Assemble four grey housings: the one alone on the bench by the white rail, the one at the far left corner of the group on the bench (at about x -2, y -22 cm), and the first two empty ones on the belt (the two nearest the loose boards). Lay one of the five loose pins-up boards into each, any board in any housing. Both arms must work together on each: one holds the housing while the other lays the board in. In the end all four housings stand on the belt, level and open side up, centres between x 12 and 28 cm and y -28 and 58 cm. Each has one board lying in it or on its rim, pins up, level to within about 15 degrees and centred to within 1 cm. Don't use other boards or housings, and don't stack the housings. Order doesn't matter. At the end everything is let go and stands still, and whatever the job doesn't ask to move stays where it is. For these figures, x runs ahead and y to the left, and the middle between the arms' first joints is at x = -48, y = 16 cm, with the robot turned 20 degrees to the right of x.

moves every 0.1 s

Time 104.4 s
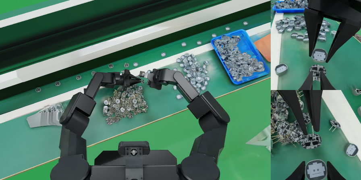C569 R517792373459589522520485597028e593745310 L507788373597524508510496401010e421753312

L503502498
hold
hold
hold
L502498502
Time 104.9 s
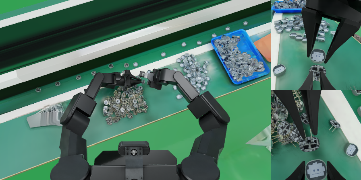C569 R517792373459589522520485597028e593745310 L508789373597523508509495401010e422754312

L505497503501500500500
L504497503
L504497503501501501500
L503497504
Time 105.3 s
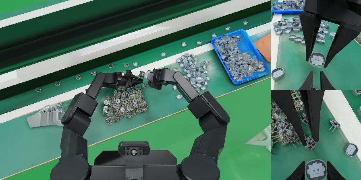C569 R517792373459589522520485597028e593745310 L510788373597523508509496400010e423754312

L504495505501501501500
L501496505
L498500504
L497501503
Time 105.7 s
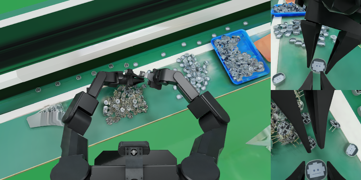C569 R517792373459589522520485597028e593745310 L511786373597522507508497400010e424753313

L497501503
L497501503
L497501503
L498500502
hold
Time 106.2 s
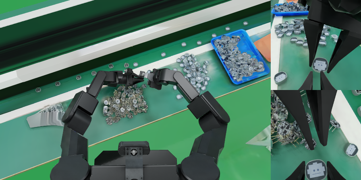C569 R517792373459589522520485597028e593745310 L510786374597523507508497400010e424753313

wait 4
R510490506500503502500 L496496498499498505500
R520481513500505504500 L492492496498497509500
R525478516501506505500 L493483495500497505500
R529486522501508506500 L494492494499496508500
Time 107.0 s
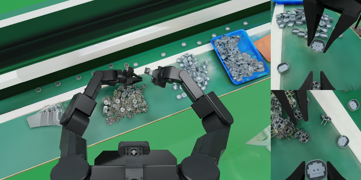C569 R522788376456586524526486596028e596744308 L508786374592537510513494401010e421754311

R528491526502510510500 L496497493498495512500
R528498524501511508500 L498497492499497509500
R534502523499512507500 L499495492499497508500
R533503525500512509500 L497498494497494511500
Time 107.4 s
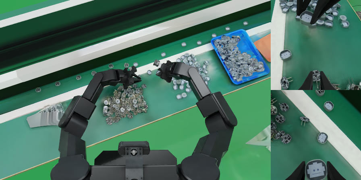C569 R530784385447578533539488591028e600743307 L506786374583554515523493403010e419756309

R529505521499511507500 L499498492499497509500
R533507521499511506500 L500498491499497509514
R532506523499512509500 L498501493497495512514
R531506520498511507500 L502499490498498508509
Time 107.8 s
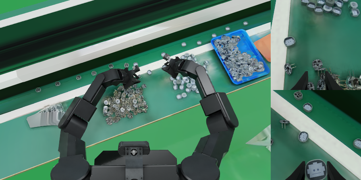C569 R539785393443571541552493585028e601742306 L504787374571568519531494405022e419757308

R533505520499511507500 L503500490498498509500
R532502523500511509500 L502502491497496512500
R531503521499511508500 L506498491498498508500
R521502514499507503500 L509498491498498510500
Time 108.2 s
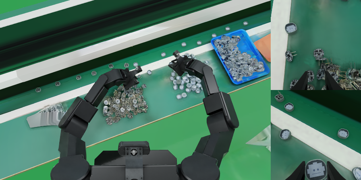C569 R549788399441566547562499578028e601742306 L502789372557580520539495408023e420757308

R508497507500503501500 L507501492497495514500
R502494505 L513505493498497513500
R502495504 L517506496499499509500
R502495504 L515507499499499507500
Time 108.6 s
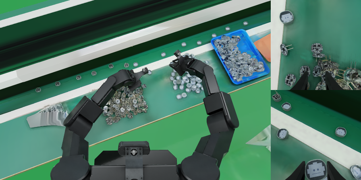C569 R549788399442566547563500578028e601742306 L505792371540589519544500410023e425757310

R502495504 L510509500499499503500
R502496504 L506510501
R502498503 L505509501
L507508500
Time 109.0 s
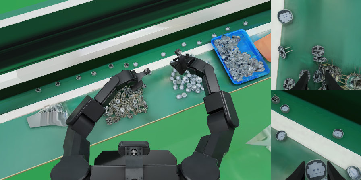C569 R550786400442566548563499577028e601741306 L506795372538590519545500411023e428757311

L509506499e504495505
L508506500e503495505
L505505500
L502503501
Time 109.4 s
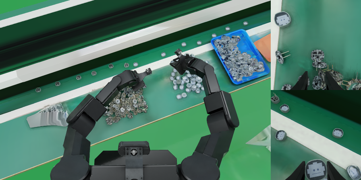C569 R550787401442566548563499577028e601741306 L507798372538590519545500411023e429756313

L504501498
L505499498
L505499498
L505499498
L505499498
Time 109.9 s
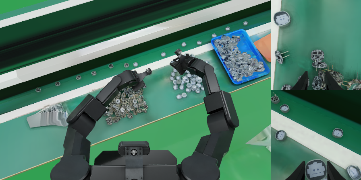C569 R550787401442566548564499577028e601741306 L508798372538591519545500411023e429756313

L504499498
hold
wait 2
L503507501
L506512502
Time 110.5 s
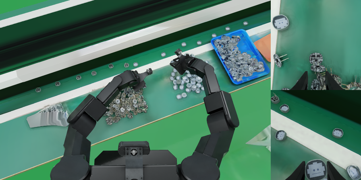C569 R550787401442566548564499577028e601741306 L509799372539590519545500410023e430756313

L505516502
L503514502
L499509502
L499507502
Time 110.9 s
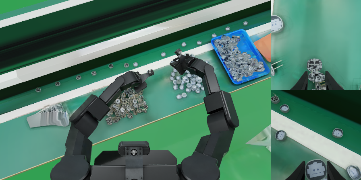C569 R550787401442566548564499577028e601741306 L511803373539590519545499411023e433756313

L501506503
L502507503
L502507503
L501505504
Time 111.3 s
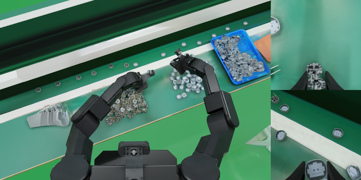C569 R550787401442566548564499577028e601741306 L512805373539590519545499410023e434756314

L500504503
L500502503
L499501503
L498500503
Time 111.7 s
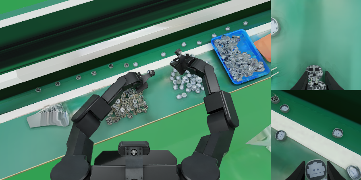C569 R550787401442566548564499577028e601741306 L513806373539590518545499411023e435756314

L498499502
L498499502
L499500502
L499499502
hold
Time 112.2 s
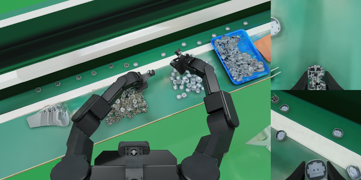C569 R550787401442566548564499577028e601741306 L513806374539590519545500411023e435756314

hold
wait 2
L499501500500501500495
L500501500500501500495
L499500501500500501492
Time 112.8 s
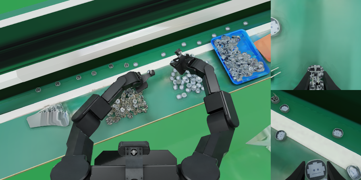C569 R550787401442566548564499577028e601741306 L512806374539590519544500410017e435756314

L500500500500500500493
L500500500500500500494
L500500499500500500495
hold
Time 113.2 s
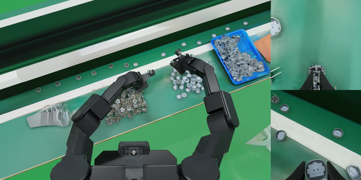C569 R550787401442566548564499577028e601741306 L512806374539590519544500410008e435755314

hold
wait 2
L500491499
L500481500
L501473501
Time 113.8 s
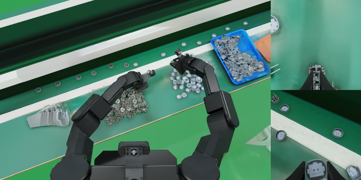C569 R550787401442566548564499577028e601741306 L512805373536592517544500410008e435755314

L502466503
L499465505502500498500
L497466505
L493472504503502491500
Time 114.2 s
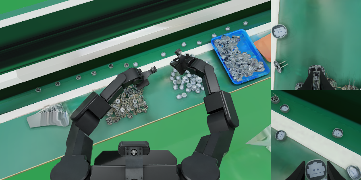C569 R550787401442566548564499577028e601741306 L513795373537591517543499410008e434754315

L491476503505505485500
R488501490499494497500 L482487503504504485500
R477502480498488493500 L483494500502504486500
R475500481499488493500 L488500497501503490500
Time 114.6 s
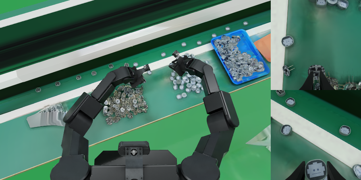C569 R547788397443570542558498582028e601741306 L510787374558580519535497406008e425754313

R470498479500487494500 L489500498501503489500
R468500476500486492500 L489497499502504487500
R471499479500487494500 L485500500500502490500
R468500478500486494500 L483503501500502491500
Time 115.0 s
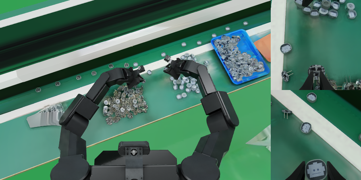C569 R540788390444575534546495589028e601741307 L509785373570570518528496404008e421754311

R466502476499485492500 L485503500501503488500
R467498479500486494500 L484505502500501491500
R464496479500486495500 L482506503499501491500
R468498478499486493500 L484503501501502489500
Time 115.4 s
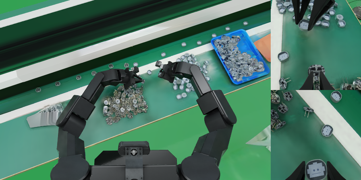C569 R531790382448583521529494595028e598741309 L507783372583554513519495402008e417754309

R469499479500487494500 L483505503500501492500
R470498482500488496500 L483506502499501493500
R475499483500490496500 L487505503500500494500
R479499486500491496500 L487503504500500495500
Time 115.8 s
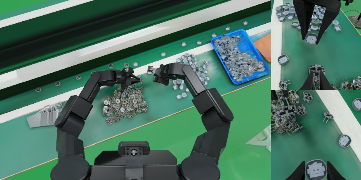C569 R524790376452586514518494598028e595741312 L505783371589545511515495401008e416754309

R480498487500492497500 L488503503500500495500
R483498490500493498500 L488504504500499497500
R484498490501494499500 L489502504499499497500
R487499491501495499500e494505501 L490501504
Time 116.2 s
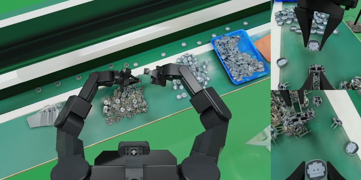C569 R520790373455588510511494599028e593741313 L504783371592539509512495401008e415754309

R489499492500496499500 L488501504501500495500
R490499495 L486499502502502491500
R492497497 L483501504500502490500
R494499497 L486502506500500495500
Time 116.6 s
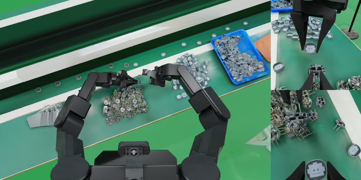C569 R519790372456589509509494599028e592741314 L501783369596528504506496400008e415754309

R494499496 L490500509
R494498497 L494496506
R496498498 L494497506
R498500499 L494496506
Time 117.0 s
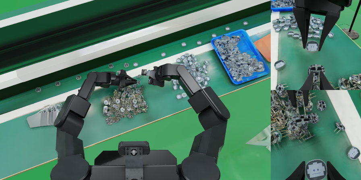C569 R518789372455589510508493599028e592741314 L501783370596528505506496400008e415753309

L494497505
L495497504
L496499502
L498500501
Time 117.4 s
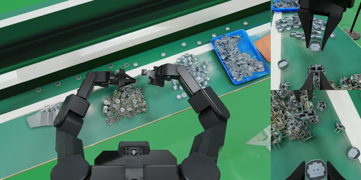C569 R518789372455589510508493599028e592741314 L500783371596527506507496400008e415753309

hold
hold
L506500501
L514500501
L519500500
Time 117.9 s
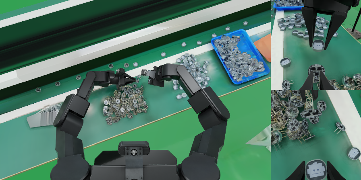C569 R517789372455589509508493599028e592741314 L500783372596528508509496400008e415753309

L523498497
L521499496
L514499497
L513500497
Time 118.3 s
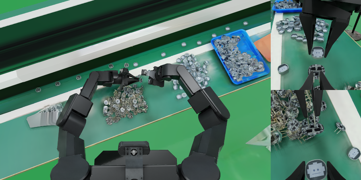C569 R517789372455589509508493599028e592741314 L504783372596528508509496400008e418754310

L514500497
L517500497
L517499497
L515500497
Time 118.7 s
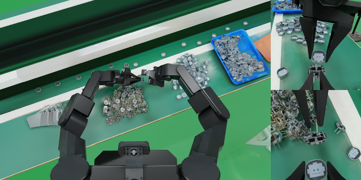C569 R517789372455589509508493599028e592741314 L507782373596527508509496401008e419754311

L511501496
L509501496
L508501496
L508501496
L508501496
L508501496
L507501496
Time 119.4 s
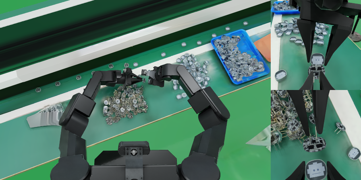C569 R517789372455589509508493599028e592741314 L509782372596527507508496400008e420754311

L504501498
L502501499
L501501499
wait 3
L503501500
L505502501499501500500
L507502501
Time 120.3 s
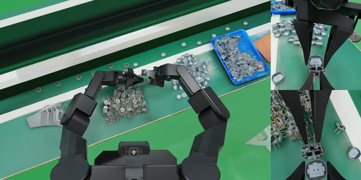C569 R517789372455589509508493599028e592741314 L511783372596527506507495400008e422754312

L506501503
L504500502
L504501501
L504500500
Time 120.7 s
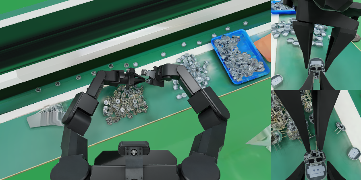C569 R517789372455589509508493599028e592741314 L512783372596527505507495400008e424754312

L504499500
L504498500
L504498500
L505499500
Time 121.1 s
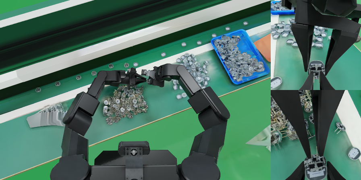C569 R517789372455589509508493599028e592741314 L514783372596527506507495400008e425754313

L506500500
L507501500
L507501500501502500500
L505501500
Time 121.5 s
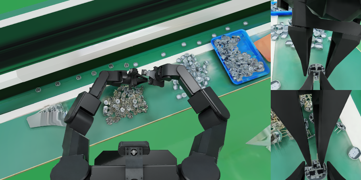C569 R518789372455589509508493599028e592741314 L516784372596527505506496400008e426754313

L502500501
hold
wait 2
L499499500500500500508
L499499501500500500508
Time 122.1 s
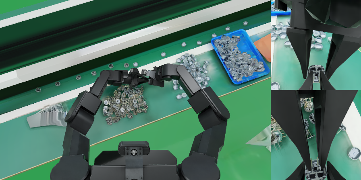C569 R518789372455589509508493599028e592741314 L517784372596527504506496400012e427753314

L499499501500500500507
hold
hold
hold
L490497500
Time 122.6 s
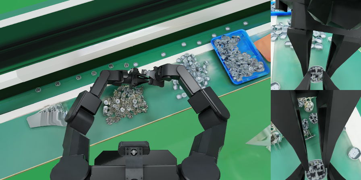C569 R518789372455589509508493599028e592741314 L517784372596527504505496400016e426753314

L482493499
L475493497499494505500
L473494492498489510500
R503502511502507503500 L482496481498490510508
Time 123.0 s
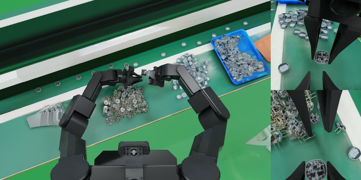C569 R517789373454588511509493599028e591742313 L507784373591539513518492402017e419756308

R506504523503514506500 L489498477498491510508
R510508526502518506500 L493494481499491510505
R511512527501519505500 L491491482499490510500
R510511526502518506500 L490493482498490511500
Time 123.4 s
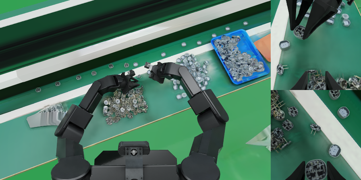C569 R519790384450582527533490594028e591745311 L503785367578557524535492407023e414762299

R510510526502518506500 L490495480498490511500
R511510526501518506500 L491494481499490510500
R511511527501518506500 L490495481499490510500
R510512527502518506500 L490497482498490511500
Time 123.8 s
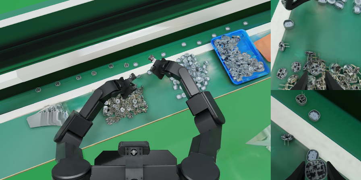C569 R522792395451576543556490582028e588749310 L498786362562571533552494414023e413766293

R510512526502518506500 L490497483498490512500
R511513525501518506500 L497504487498491510500
R511513525501518506500 L506513491498493507500
R511513526501518506500 L516521494498497503500
